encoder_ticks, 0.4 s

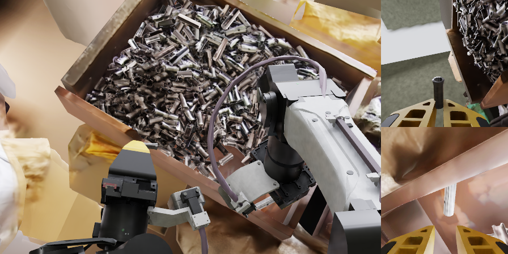R joints 20 116 79 -66 2 -115, 298 -122 25, -20 -10 -98, 67 71 -21, 18. L joints -60 67 22 17 -68 73, 261 91 171, 97 19 -17, -19 13 -97, 5. Camera 108 -28 702, 36 10 -93, 27 -96 0
2281,3372,2949,1300,2067,736,18,1367,2813,2295,2242,1271,2878,5

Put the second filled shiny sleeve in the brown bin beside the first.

2234,3266,2939,1361,2052,1005,18,1367,2813,2295,2242,1270,2878,0
